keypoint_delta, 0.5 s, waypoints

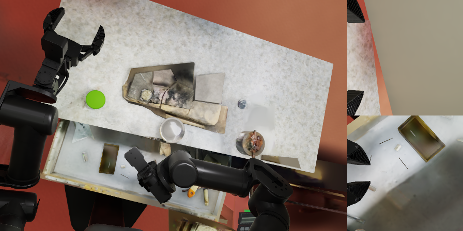R 120 952 -185, 0 100 2, 78 -1 62, 28. L -91 758 313, 34 29 90, 93 4 -36, 105. Camera 860, 23 97 3, 97 -23 0

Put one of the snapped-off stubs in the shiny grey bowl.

R501586497505499499498500493
